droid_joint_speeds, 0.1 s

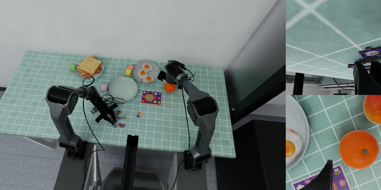R joints 24 112 -87 -13 60 53, 404 -168 101, 23 -10 -97, -40 -92 0, 99. L joints -10 106 -39 -44 59 -26, 162 144 16, -43 -51 -75, 77 -64 0, 14. Camera -153 -37 979, 46 3 -89, 9 -100 2

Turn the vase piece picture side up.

[0.00, 0.00, 0.00, 0.00, 0.00, 0.00, 0.00, 0.00, -0.15, -0.04, 0.07, 0.15, -0.16, 0.88]
